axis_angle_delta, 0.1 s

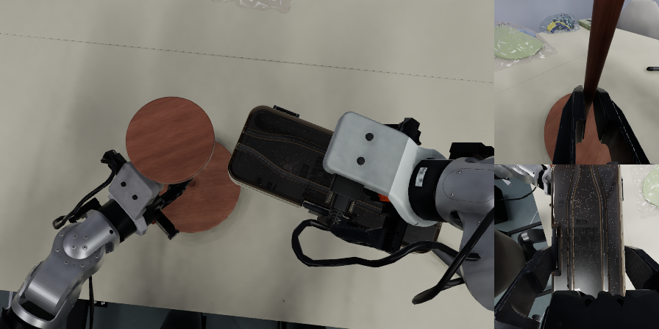R 259 -47 305, 15 56 -81, 97 -25 0, 80. L 289 126 123, 73 -62 -29, -65 -76 1, 11. Camera 146 30 833, 21 3 -98, 13 -99 0

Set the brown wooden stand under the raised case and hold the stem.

right position: 0.1 0.1 0.1; rotation: 0.13 0.99 -0.02 0.7; gripper: 3.9
left position: -0.6 -4.0 0.1; rotation: -0.10 -0.09 -0.99 5.6; gripper: 0.0
